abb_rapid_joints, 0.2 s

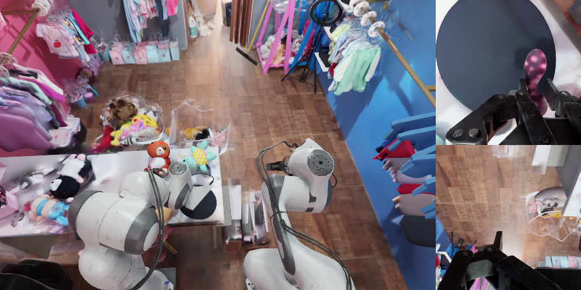R joints -4 -64 -8 -160 -4 126 -10, 345 -311 412, 48 0 -88, -1 100 0, 88. L joints -66 2 41 -157 -5 159 -69, 361 92 72, 0 -1 -100, -74 67 0, 26. Camera -136 -31 1270, 57 -3 -82, -6 -100 0
T_ROB_R: MoveAbsJ [-3.8,-63.7,-7.5,-160.0,-3.7,125.6,-9.6], vmax, fine, tool0;
T_ROB_R: g_MoveTo 87.6;
T_ROB_L: MoveAbsJ [-65.6,2.1,41.4,-157.2,-4.7,159.5,-69.2], vmax, fine, tool0;
T_ROB_L: g_MoveTo 26.3;

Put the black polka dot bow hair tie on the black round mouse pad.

T_ROB_L: MoveAbsJ [-64.7,8.0,36.6,-157.1,-16.8,163.8,-60.2], vmax, fine, tool0;
T_ROB_L: g_MoveTo 0.0;
